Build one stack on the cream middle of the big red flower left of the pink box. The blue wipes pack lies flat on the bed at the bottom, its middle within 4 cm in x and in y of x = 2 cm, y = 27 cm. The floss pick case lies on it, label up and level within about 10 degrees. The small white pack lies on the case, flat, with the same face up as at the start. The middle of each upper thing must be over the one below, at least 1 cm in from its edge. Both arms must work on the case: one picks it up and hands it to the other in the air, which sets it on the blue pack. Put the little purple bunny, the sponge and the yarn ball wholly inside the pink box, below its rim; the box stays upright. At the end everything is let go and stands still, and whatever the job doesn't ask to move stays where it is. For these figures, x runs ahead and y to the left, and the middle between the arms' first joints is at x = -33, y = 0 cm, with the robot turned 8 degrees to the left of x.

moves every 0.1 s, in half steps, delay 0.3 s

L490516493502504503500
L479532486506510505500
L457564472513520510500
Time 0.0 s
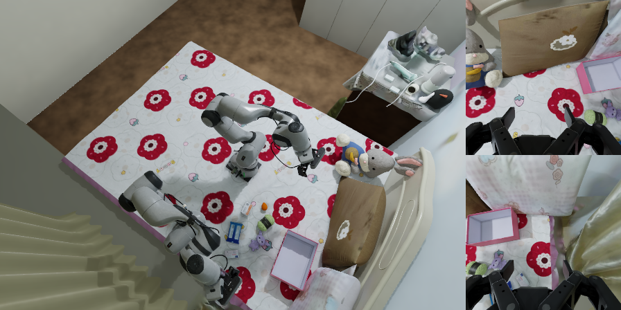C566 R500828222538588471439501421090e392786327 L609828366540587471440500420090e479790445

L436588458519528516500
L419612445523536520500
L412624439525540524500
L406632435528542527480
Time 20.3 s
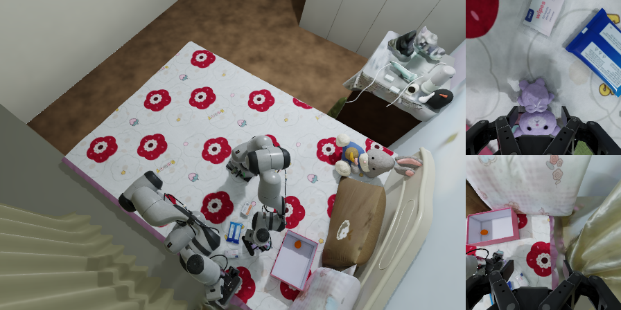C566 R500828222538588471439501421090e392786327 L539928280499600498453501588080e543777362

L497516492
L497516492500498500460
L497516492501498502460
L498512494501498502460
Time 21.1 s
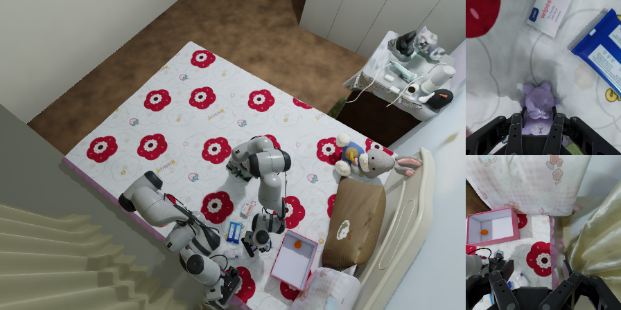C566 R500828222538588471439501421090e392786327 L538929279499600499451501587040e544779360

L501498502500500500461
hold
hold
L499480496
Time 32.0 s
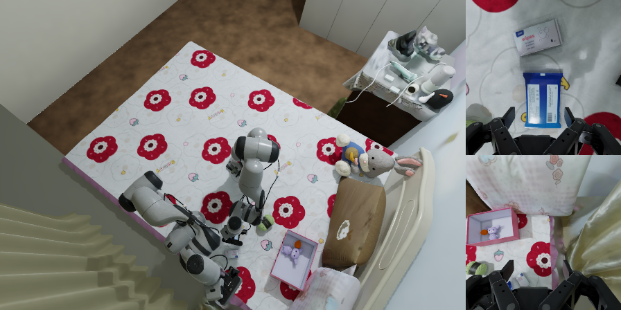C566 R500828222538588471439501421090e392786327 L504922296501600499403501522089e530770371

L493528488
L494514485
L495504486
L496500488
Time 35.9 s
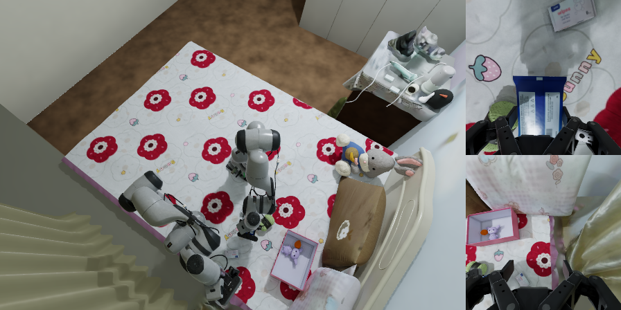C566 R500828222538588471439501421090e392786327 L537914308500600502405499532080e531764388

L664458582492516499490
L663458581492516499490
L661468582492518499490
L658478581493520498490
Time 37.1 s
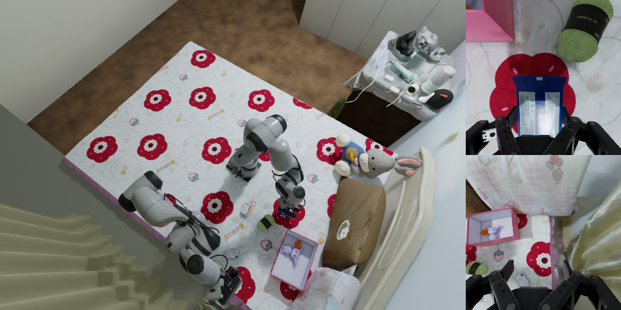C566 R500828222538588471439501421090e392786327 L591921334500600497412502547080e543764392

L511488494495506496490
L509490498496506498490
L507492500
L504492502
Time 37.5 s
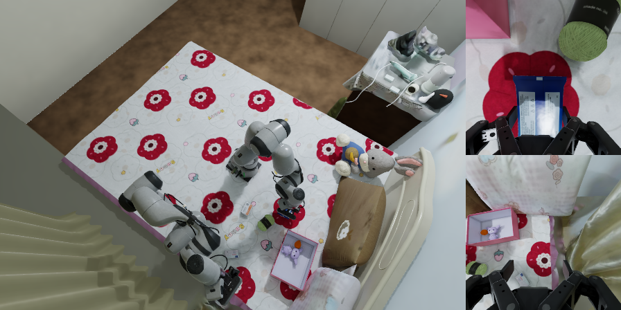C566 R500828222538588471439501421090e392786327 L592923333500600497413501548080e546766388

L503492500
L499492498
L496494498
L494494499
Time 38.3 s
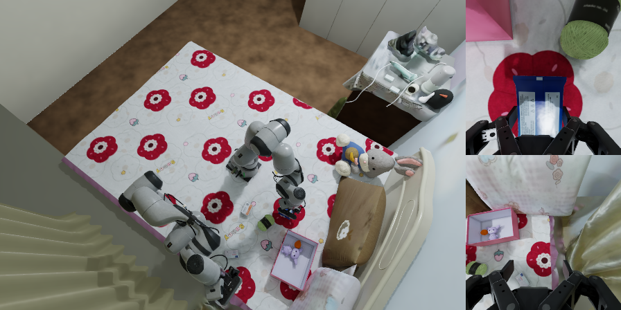C566 R500828222538588471439501421090e392786327 L593922333501600496414503550080e546766389

L496500505
L498500504
hold
hold
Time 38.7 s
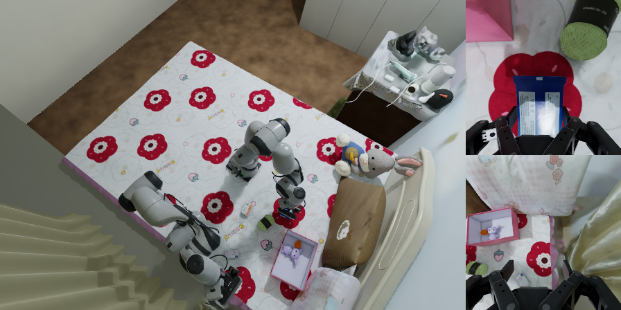C566 R500828222538588471439501421090e392786327 L593922333501600496413503550080e545765389

hold
L500516500504500499490
L500532500508500501490
L500548500508500501490
L502562499507500500490
L504566495506500498490
L508564491
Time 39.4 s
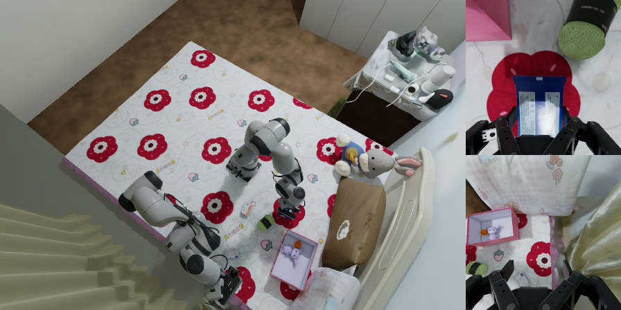C566 R500828222538588471439501421090e392786327 L592922334500600496414502550080e546766389

L510552490
L513540488
L515530486
L515524486
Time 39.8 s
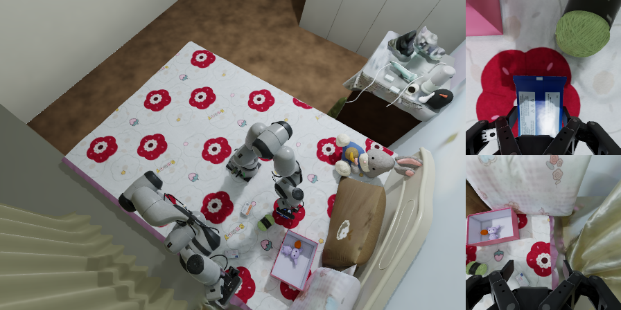C566 R500828222538588471439501421090e392786327 L591928335500600498414501550080e549767386

L513522488
L512524489
L508524491502498499514
L504522492503500500509
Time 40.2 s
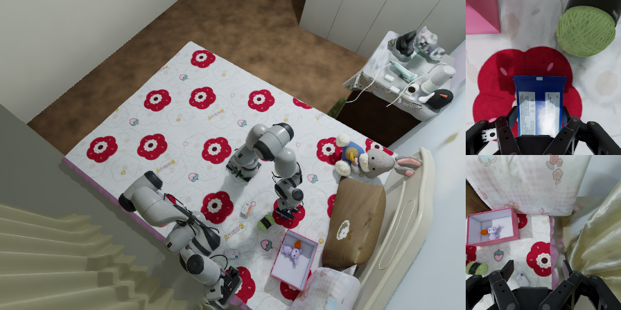C566 R500828222538588471439501421090e392786327 L592929334500600498414501550080e551769383

L502516496503500500509
L500508497502500499506
hold
L497494502
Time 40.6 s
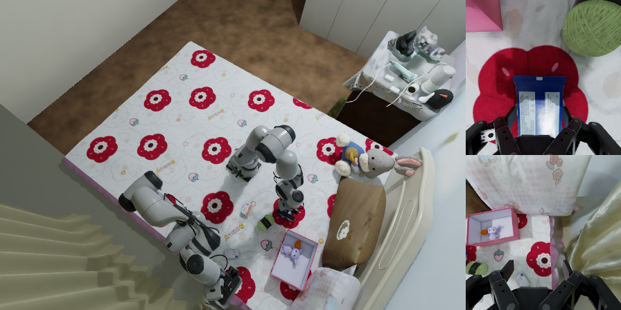C566 R500828222538588471439501421090e392786327 L593932333501600499413501550089e552770381

L498492504
L498492504
L498492504
L498492504
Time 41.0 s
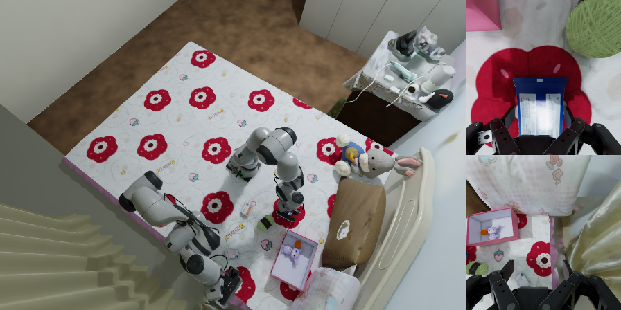C566 R500828222538588471439501421090e392786327 L593932333501600499413501550089e553771380

L498492504
L498492504
L498492504
L498492504
L496494505
L496496505
L498498504
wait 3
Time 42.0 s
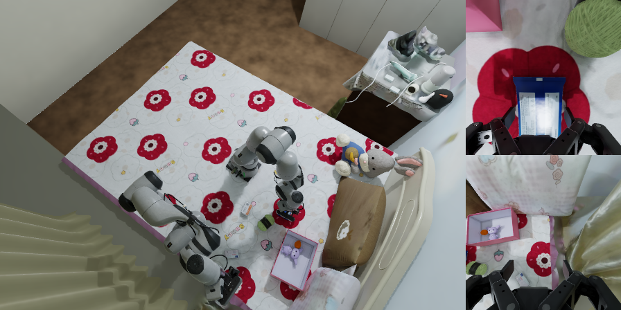C566 R500828222538588471439501421090e392786327 L592931333501600499413502550089e552770381

hold
R502512516501506502500 L501482502
R507524532505512504500 L501462502
R512550566510526507500 L506436508501486502500
R516574598516536511500 L511414514500474503500
R518594624520544513500 L514410522498450501500
R515604636520550513500 L515416526498432501500
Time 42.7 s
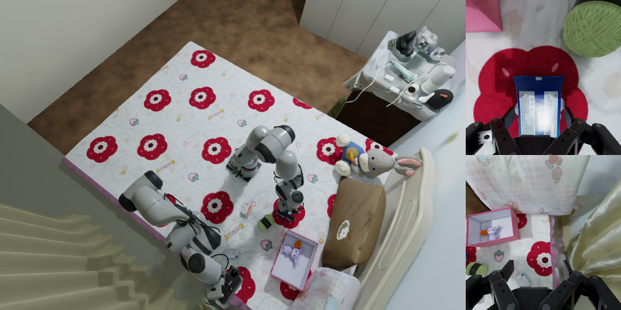C566 R501830224536589471435501424090e393786328 L593929333501600500413501549089e550768384

R511608642520552513492 L511428532497420502500
R509608643518554511492 L511438532497416502500
R509606643518554511493 L514444532497414502500
R509604643518554511500 L514444532497412502500
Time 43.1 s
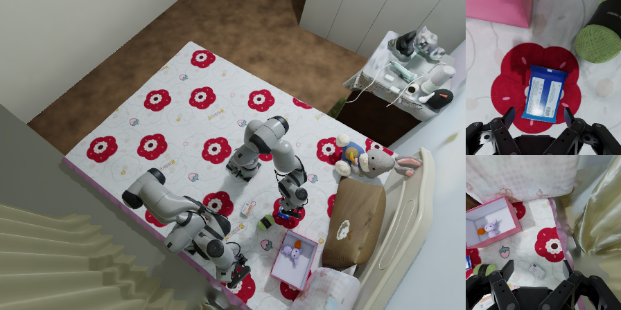C566 R507844243521594475419502441089e395787331 L596916337502600501402501521089e543764394

R513606640521554512500 L516444531497412502500
R515608641524554509500 L517442530496412501500
R520612640528554507500 L517440530496412501500
R521614642531554504500 L516440528494412502500
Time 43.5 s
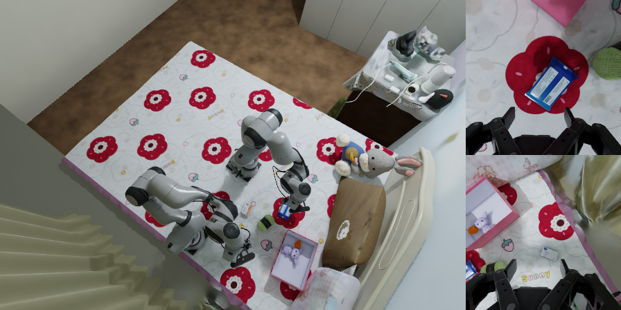C566 R509859264509597479406501466082e397788334 L599908343502600502403502476089e536762402

R523616640532554503500 L515438526494412502500
R526614638533554500500e542456479 L512438523494414502500
R527614637532554499500e550454480 L510442517494418502500
R526614635530554500500 L511446512492424503500
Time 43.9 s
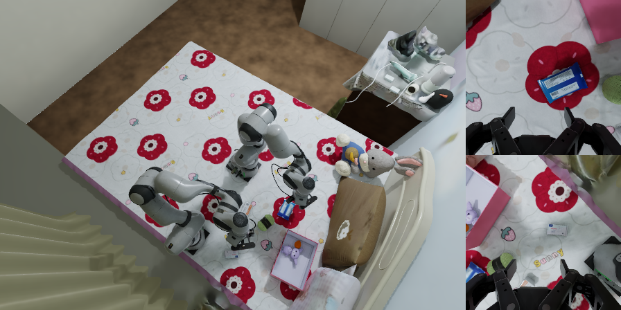C566 R513875286502600490400502493082e400786334 L602900349502600503424503435089e530762408

R525612634529556498500 L507456502492442503500
R526612635529556498500 L506464495494456505500
R524608622527552500500 L503476488495474504500
R523604610526546501500 L501484482495484504500
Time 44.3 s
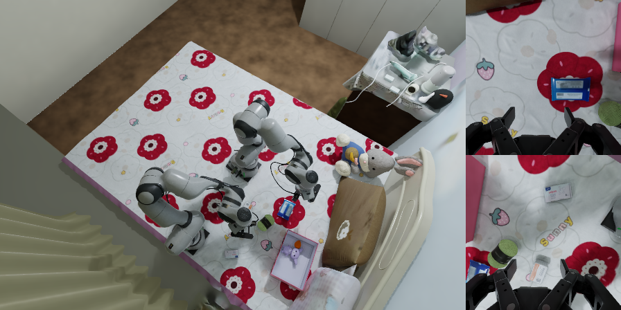C566 R517891307503600505402502520082e407781332 L605893354502600502455503411089e524762413

R521588574521534502500 L499490478495492504500
R519572546517524502500 L498492477494496505500
R516544521514516502500 L498492477494498505500
R513522508511512502500 L499492478494498505500
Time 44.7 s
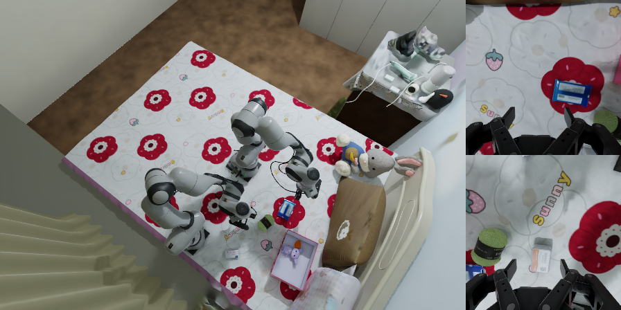C566 R519907324507599513408501540082e417775329 L605891356502600503465503406089e521762414

R510508503507508500500 L501492482
R507504500 L503496488
R505502496 L502500493
R504502495 L502502499
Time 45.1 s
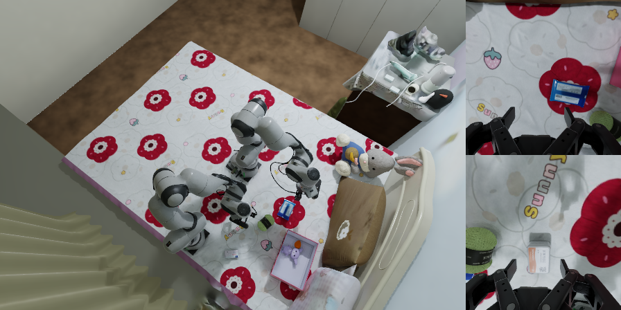C566 R521912327506598518411497546082e428771327 L605890354501600501467501406089e521762414

R501504494 L500504500
R501504494 L502506499
R498504494 L502504499
R497504492 L502504499
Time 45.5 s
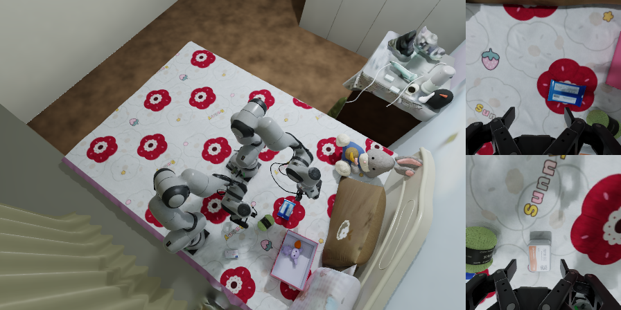C566 R522912328507598518412498547082e429770326 L605889353500600500466500406089e521762413

R496502495 L502504499
R496502495 L502504499
L502504499
L502504499
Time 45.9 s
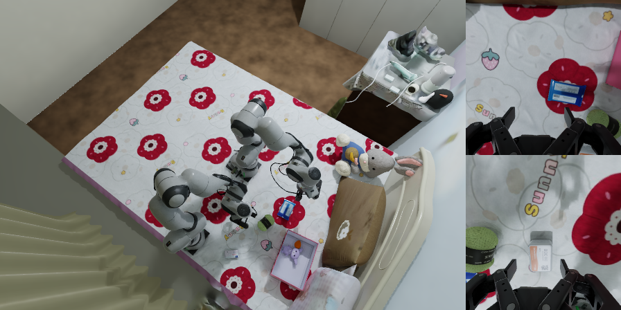C566 R522912327507598518412498547082e429770327 L605889353500600500466500406089e521762413

hold
hold
hold
hold
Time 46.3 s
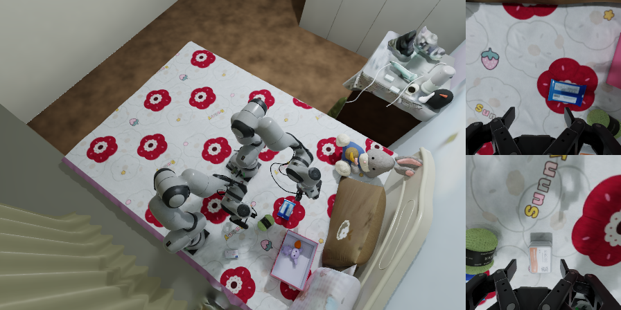C566 R521912327507598518412498547082e429770326 L605890353500600500466500406089e522762413

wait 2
R502514506502498499500
R504530509
R506556515503498498500
R510576523
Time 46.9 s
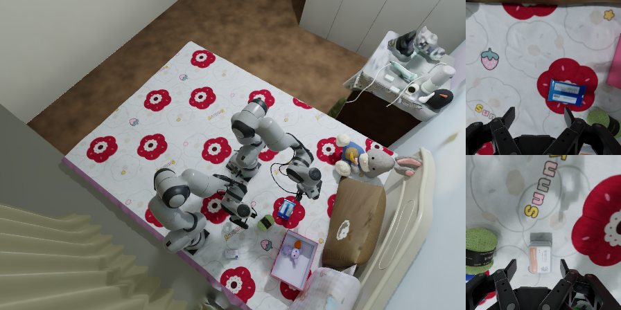C566 R522912327508598518412498547082e431770327 L605890353500600500466500406089e522762413

R514572529507500500500
R519562528506500501500
R521546522
R516540515
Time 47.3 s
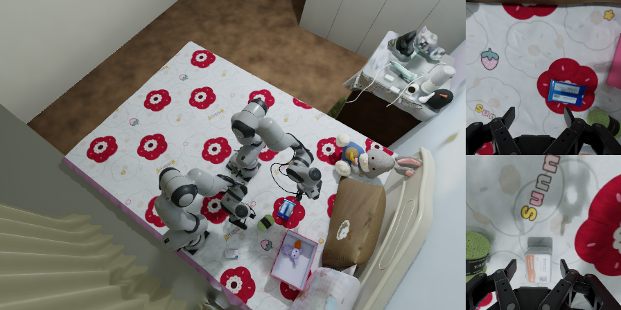C566 R521923329508598519411498546082e440771328 L605890353500600500466500406089e522762413

R513532508
R510528500493498500500
R509524496493498500500
R509520496494498502500
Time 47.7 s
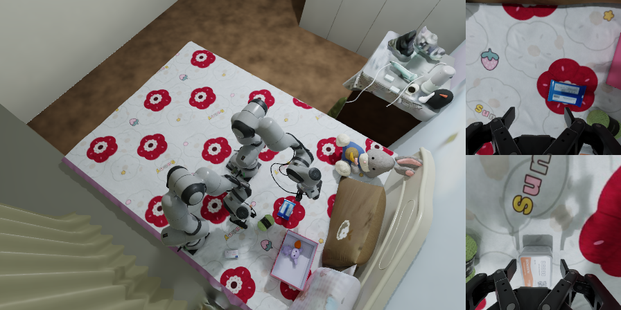C566 R522927332509597523412497547082e446772330 L605890353500600500466500406089e522762413

R509518496
R509518496
R508518491493500500460
R508516484492500499460
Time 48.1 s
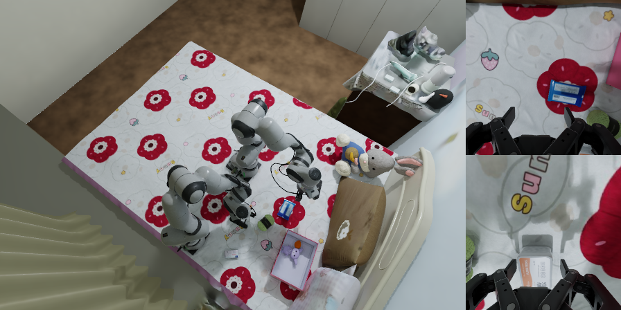C566 R522927333509597523411497546082e446774333 L605890353500600500466500406089e522762413

R506514481492500499460
R502510483493500500460
R500508483494502499460
R498508484496502501460
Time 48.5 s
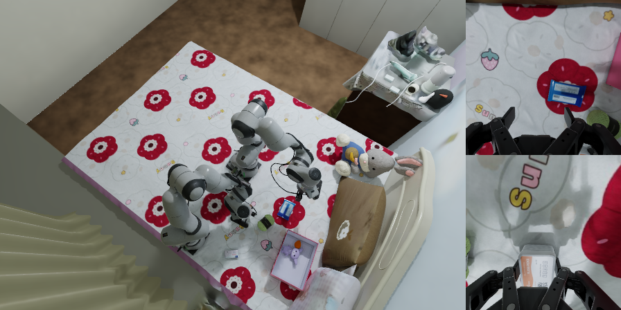C566 R523929333509597522411497546060e446776335 L605890353500600500466500406089e522762413

R497508482496502501460
R497508482
R497508482
R497508482
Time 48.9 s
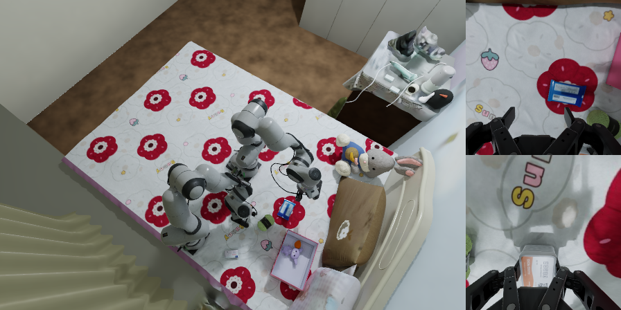C566 R524929333509597522411498546060e445776335 L605890353500600500466500406089e522762413

R497508482
R497508482
R497508482
R497508482
R497508482
R497508482
R497508482
R498488484 L490496493502490506500
R500468483 L479494486501480512500
R522434473496506501490 L459486468502460523500
R539404468496512501490 L442480453504444535500
R567394462500520500490 L432472439507432542500
R585398464507526502490 L429472431508424547500
R598410457509528506490 L428476427503422550500
R610416447509530506490 L428478427496420551500
